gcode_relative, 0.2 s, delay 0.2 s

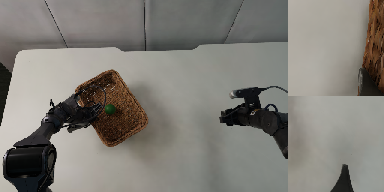R 316 -257 208, 47 19 -86, 19 -98 -11, 62. L 352 254 77, 23 -29 -93, 48 -80 36, 10. Camera 4 50 1036, 42 0 -91, -2 -100 -1

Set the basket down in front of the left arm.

T1 G91 G1 X0.0 Y0.0 Z0.0 A0.0 B0.0 C0.0 S62.4
T2 G91 G1 X0.7 Y18.1 Z0.6 A-0.4 B0.0 C-1.8 S0.0
